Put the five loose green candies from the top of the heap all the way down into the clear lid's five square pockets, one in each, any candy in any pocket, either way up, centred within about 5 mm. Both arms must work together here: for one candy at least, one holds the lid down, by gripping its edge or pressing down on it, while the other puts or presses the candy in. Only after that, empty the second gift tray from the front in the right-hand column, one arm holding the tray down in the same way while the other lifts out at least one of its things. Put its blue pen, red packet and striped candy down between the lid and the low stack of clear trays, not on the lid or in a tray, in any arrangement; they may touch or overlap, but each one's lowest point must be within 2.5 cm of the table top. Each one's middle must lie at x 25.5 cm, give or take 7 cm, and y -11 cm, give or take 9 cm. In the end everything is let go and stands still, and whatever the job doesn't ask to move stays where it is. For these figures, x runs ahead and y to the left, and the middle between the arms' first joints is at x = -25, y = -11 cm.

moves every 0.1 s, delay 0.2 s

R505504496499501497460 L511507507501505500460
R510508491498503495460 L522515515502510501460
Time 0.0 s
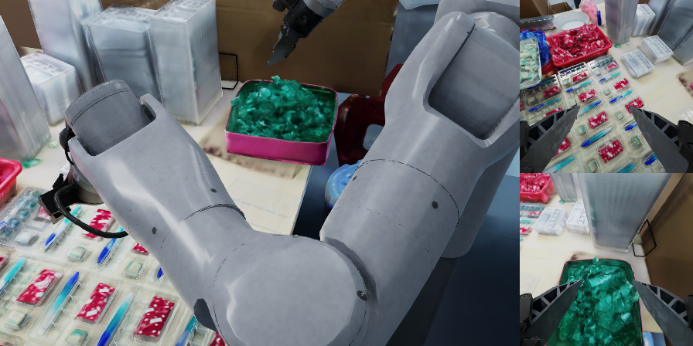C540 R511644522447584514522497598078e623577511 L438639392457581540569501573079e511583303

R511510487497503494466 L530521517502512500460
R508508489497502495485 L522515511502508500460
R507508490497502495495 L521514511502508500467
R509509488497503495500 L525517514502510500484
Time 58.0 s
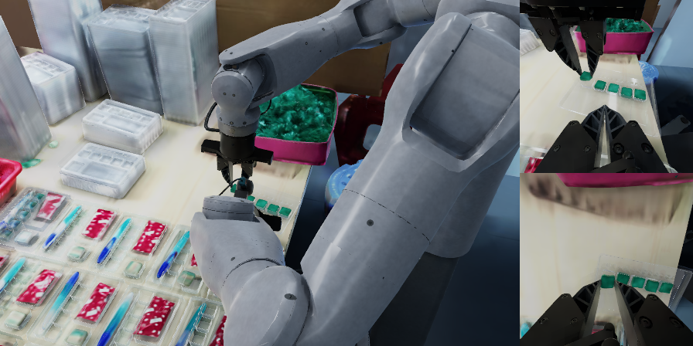C540 R493683452500600500597500476018e560603491 L500686434511564576599500485000e513609319

R501506500
R501507500
R500506499
R501504499
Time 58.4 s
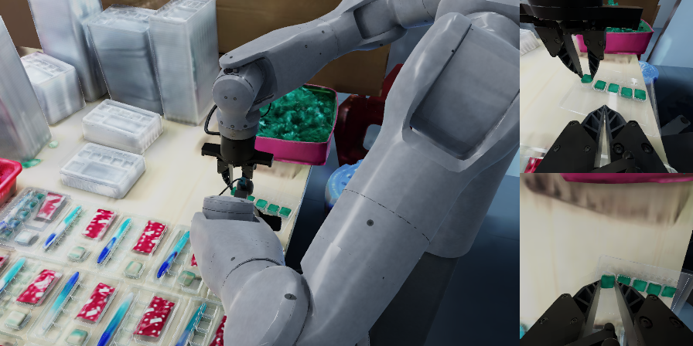C540 R493685452499600500597500477018e560604491 L500686434511564576599500485000e513609319

hold
hold
hold
hold
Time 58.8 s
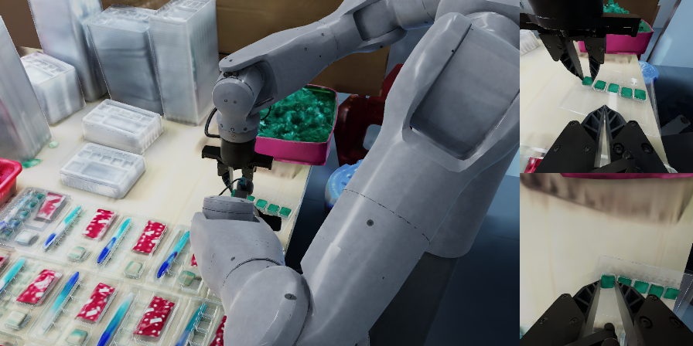C540 R494686452500600500597500477018e560605490 L500686434511564576599500485000e513609319

R500500500500500500514 L500500500500499500526
R500500500500500500513 L500500500500499500526
R500500500500500500509 L500500500500500500519
hold
hold
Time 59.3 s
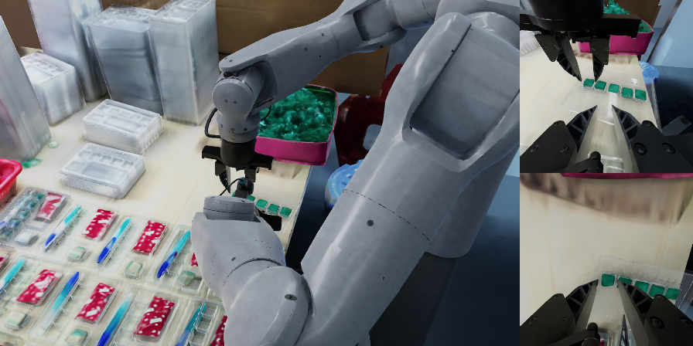C540 R494686452500600500597500478030e560605490 L500686434511564576599500486024e513609319

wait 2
R500485500501496500500
R500470500501492500500
R497474502501494501500
R498475505501490501500 L499493500
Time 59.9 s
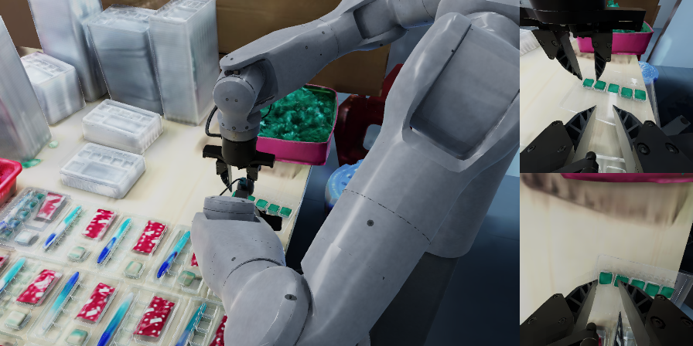C540 R494683451501600500598499481030e560603491 L500686434511564576599500486025e513609318

R502470505501484500500 L499486500
R502472508501481502500 L494482498499500501500
R504482510502481502500 L489479499500501502500
R507490511502481501500 L481484495497502502500
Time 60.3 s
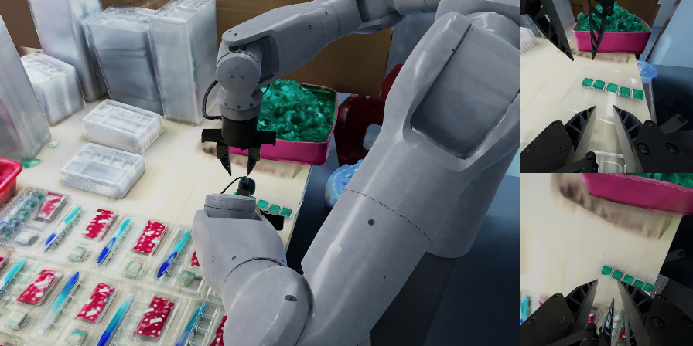C540 R494672452500600501600500500030e559597495 L501685433512566574599499485026e512608318

R507492511502481501500 L475490490495503503500
R508495513502481501500e507484512 L470492489494504504500
R509496513502481500500e508483513 L469494488493504504500
R509496515502481500500 L470494488494503504500
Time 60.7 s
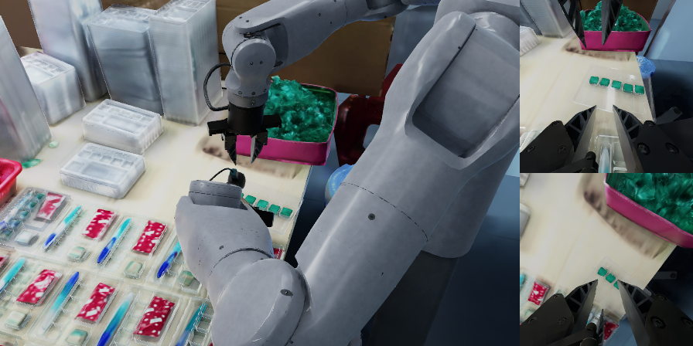C540 R497669456497600502596502528030e562592500 L496682429514571569598499481026e510604317

R509496514501481501500 L471494488494503504500
R510497514501481501500 L472495487493504503500
R510497514502481501500 L472494488493504503500
R510497514502482501500 L471495489494504504500
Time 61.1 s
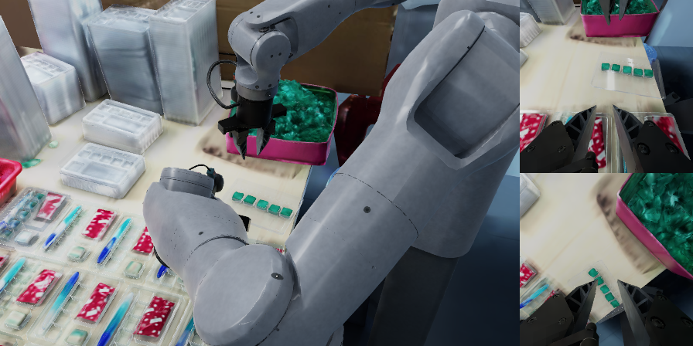C540 R501668460496600503584502555030e565587504 L486682422515579560597500475026e506601319

R510496514501482501500e511484510 L473494490494504504500
R506497509501490500500e505485507 L482494496497502502500
R504496510502491500500 L484494498498502502500
R505497508501488501500 L485496496497503502500
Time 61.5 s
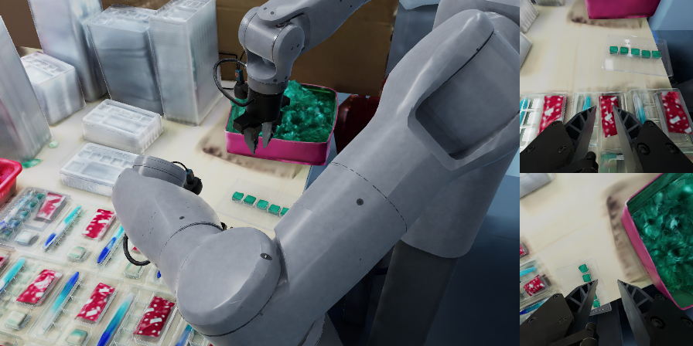C540 R505667465494600503567501574030e570583508 L476682416516585550595500470026e502599321

R506498509501488501500 L483495496497503503500
R504499506501494500500 L489495500
R502498504500496500500 L491495501500501501500
R502498504500494501500e502491503 L491495500499502501500
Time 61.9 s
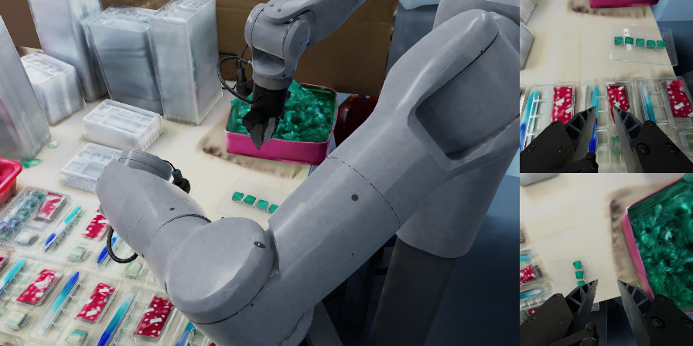C540 R507667467493600504555501583030e572581510 L472682413516588545595500468026e500598323

R503498505501494501500e502490503 L490495500
R502498505501495500500 L492495502500502502500
R501498504500496500500 L493496501499501501500
R501498504501496500500 L494495502499501501500
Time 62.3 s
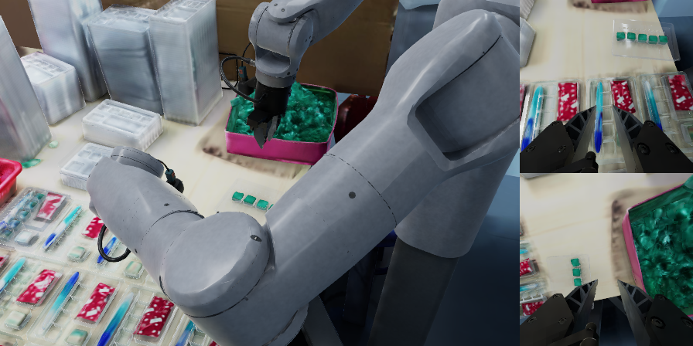C540 R508666469493600503548501588030e574578511 L469682411516590542594499466026e499597324

R501498504501497501500 L493495501
R502499502500496501500 L493496501500502501500
R502499502 L495496502
R500499502 L497495505
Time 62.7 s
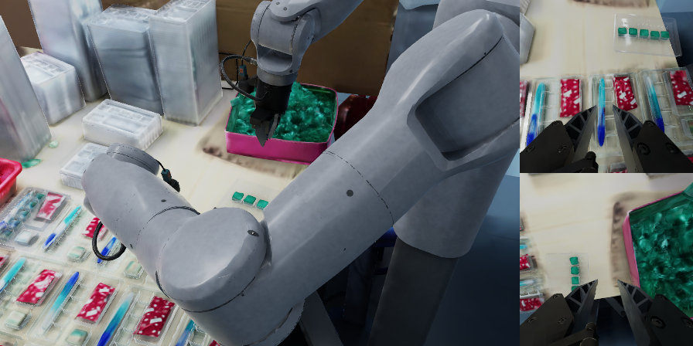C540 R508666470492600503543500590030e575577511 L467682410516591539594499465026e498597325

L499495505
L499496505
L499496505
L499496505
L499496504
L499497503
L499498502
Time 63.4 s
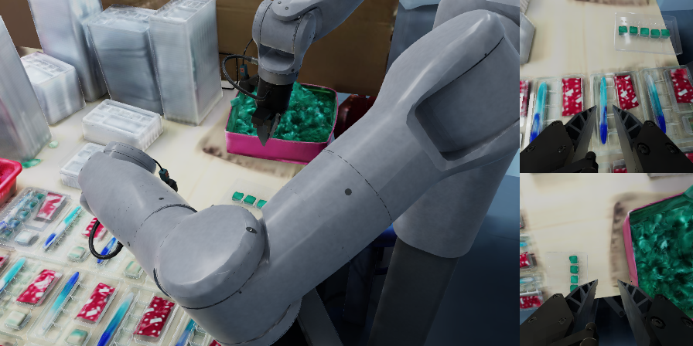C540 R509666470492600503542500591030e575577511 L466681410516591539593499464026e498596325

hold
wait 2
L499506499500499500494
L499510498500499500494
L499512496
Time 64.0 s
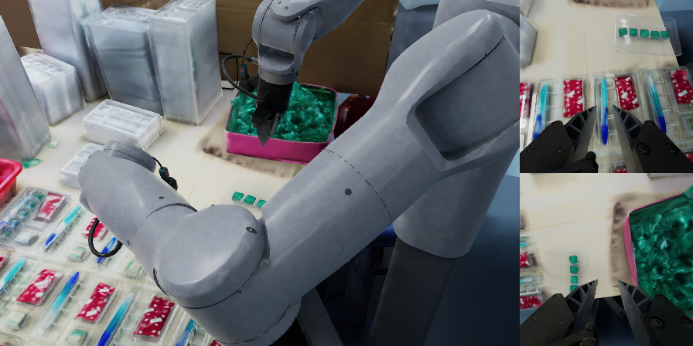C540 R509666470492600503542500591030e575577511 L466681410516591539593500464026e498596325

L499511496
L500509497
L500508497
L500509498
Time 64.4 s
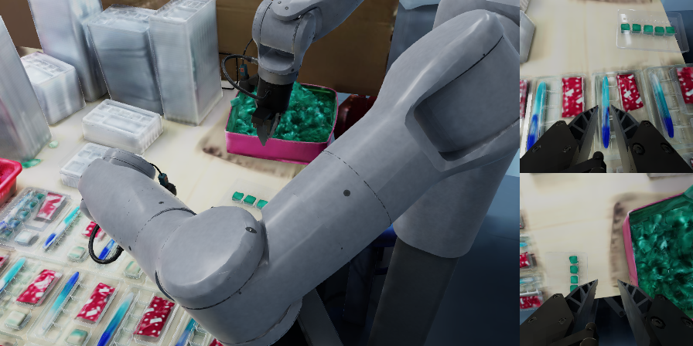C540 R509666470492600503542500591030e575577511 L465684410515590540593500464020e498598326

L500510497
L501509498
L500507498
L500504498
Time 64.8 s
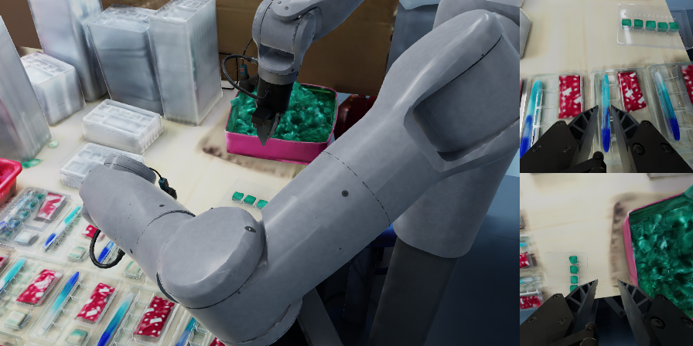C540 R509666470492600503542500591030e575577511 L465686410515590540593500464020e498599327

L500503497
L500503497
L500503497
L500502497
L500501498
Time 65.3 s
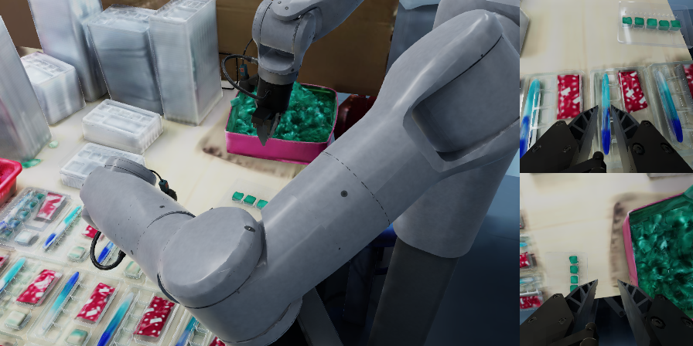C540 R509666470492600503542500591030e575577511 L465687410515590540593500464020e498599327

hold
hold
L500501499500500500480
L500501499500500500480
L500500499500500501489
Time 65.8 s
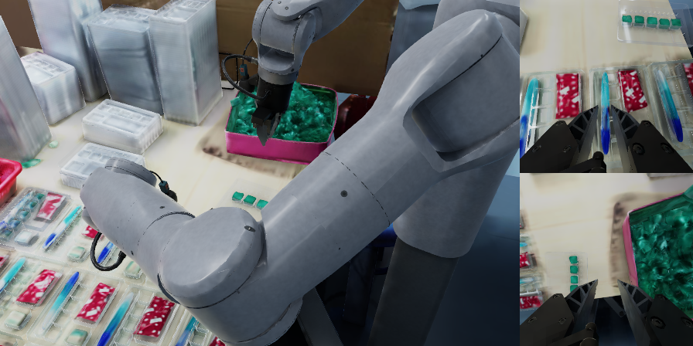C540 R509666470492600503542500591030e575577511 L465688410515591540593500464016e498599327

L500500499500500500489
L501500500500500500489
hold
hold
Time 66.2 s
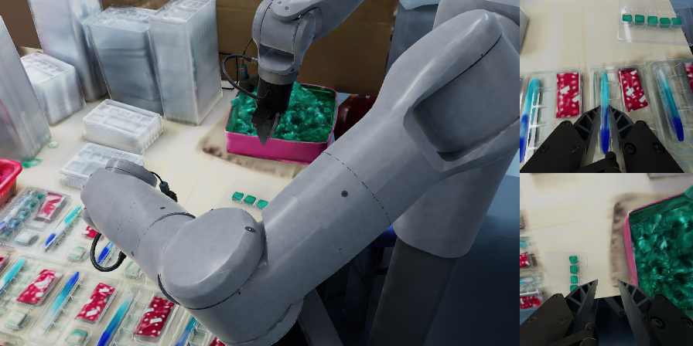C540 R509666470492600503542500591030e575577511 L465688410515591540593500464012e498599327

L500487501
L500474502
L493474516
L488482530
L490489530
L490494531
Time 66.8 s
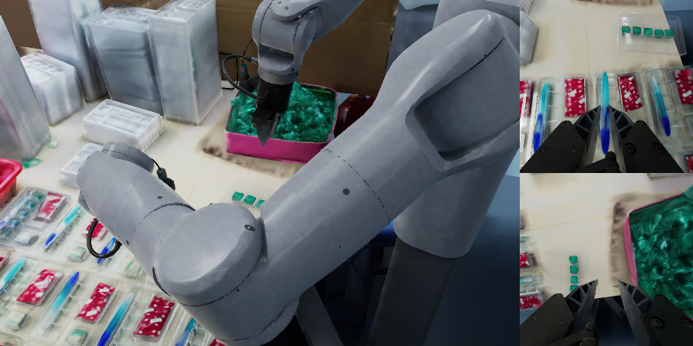C540 R509666470492600503542500591030e575577511 L464681412515591539594500465012e497597328

L488498533
L489498537
L488498536
L488499537
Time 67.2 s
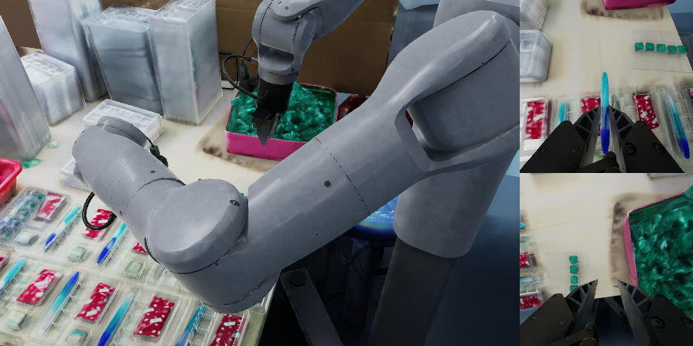C540 R509666470492600503542500591030e575577511 L460679425515591539594500465012e493599339

L488498537
L489498537
L488498536
L490498534
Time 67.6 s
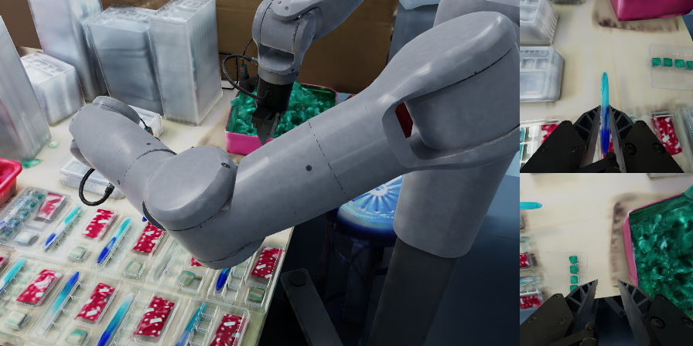C540 R509666470492600503542500591030e575577511 L455680438515591539594500465012e490600354

L493498522
L496504516
L495510513
L497511513
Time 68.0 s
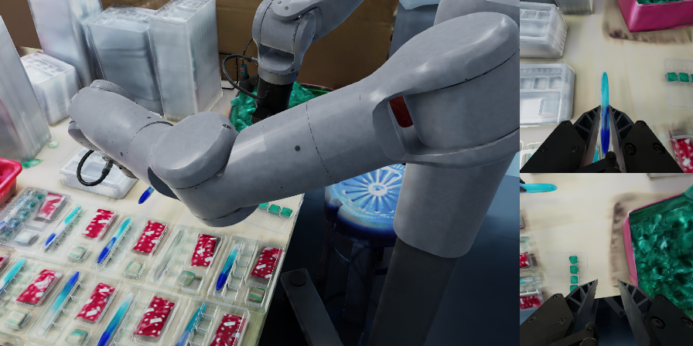C540 R509666470492600503542500591030e575577511 L451680448515591540594500465012e490599368

L497507510
L498506506
L499506503
L500506502
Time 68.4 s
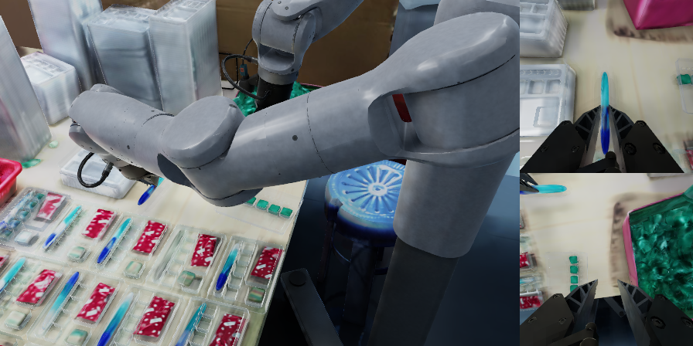C540 R509666470492600503542500591030e575577511 L450684452515591539594500465012e492599376

L500506502
L500506502
L500506501
L501506501
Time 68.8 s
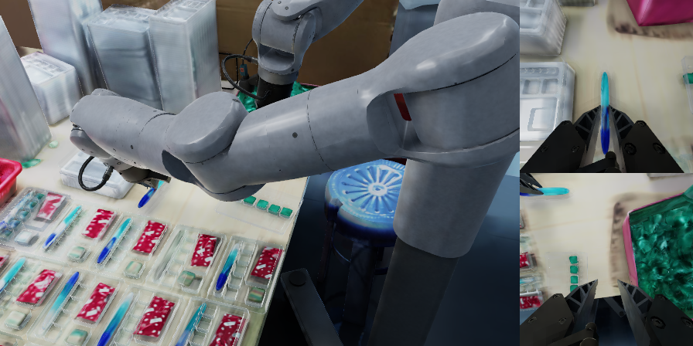C540 R509666470492600503542500591030e575577511 L450686452515591540594500465012e493599378

L501503502
L500501502
L500499502
L500499502
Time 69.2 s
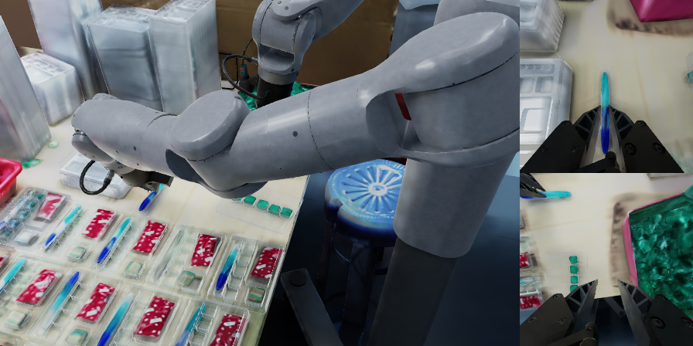C540 R509666470492600503542500591030e575577511 L450688452515591539594500465012e494600380

L500499502
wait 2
L499499501500500500532
L500499501500500500532
L500500500500500500524
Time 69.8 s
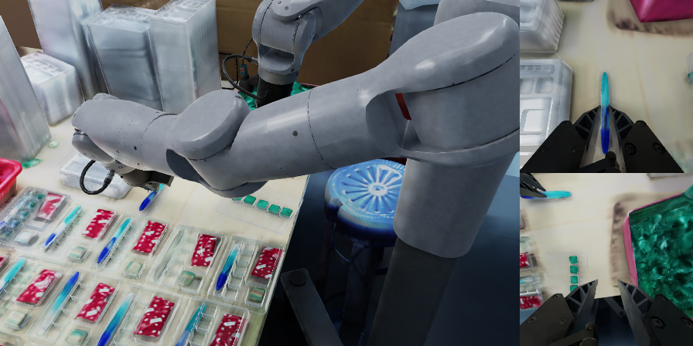C540 R509666470492600503542500591030e575577511 L450688452515591540594500465015e494600380

L501500500500500500506
hold
hold
hold
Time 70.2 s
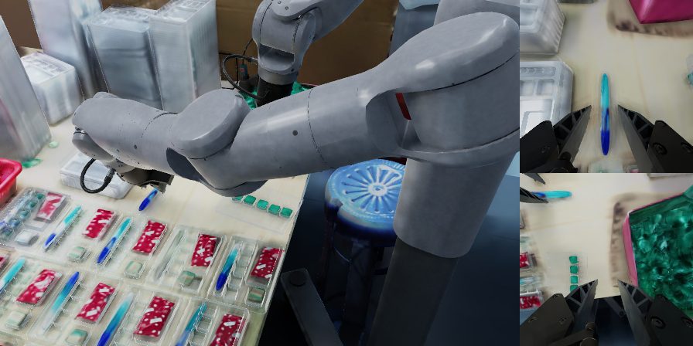C540 R509666470492600503542500591030e575577511 L450688453515591540593500464042e494599380

L500486498
L501472496
L504476489499493499500
L507487484498484499500
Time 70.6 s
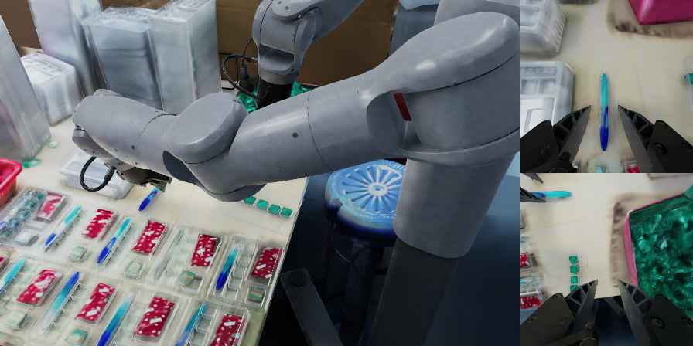C540 R509666470492600503542500591030e575577511 L450685452515591539594500465043e493600376

L511497478498482499500
L513499476498482498500
L513499475498482498500
L513499476498482498500
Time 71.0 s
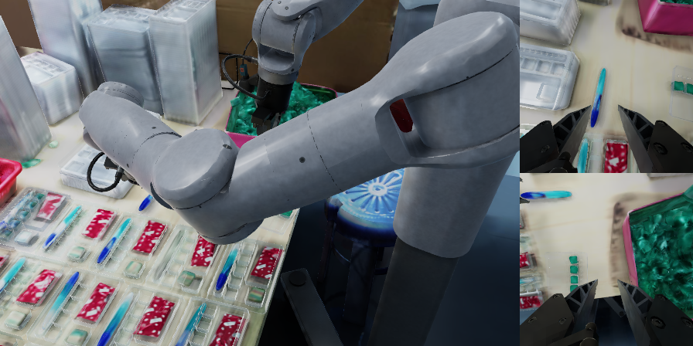C540 R509666470492600503542500591030e575577511 L453681445507592538599498487043e491602360

L513499476498482498500
L513499476497481498500
L513499477497481498500
L512500474496483499500
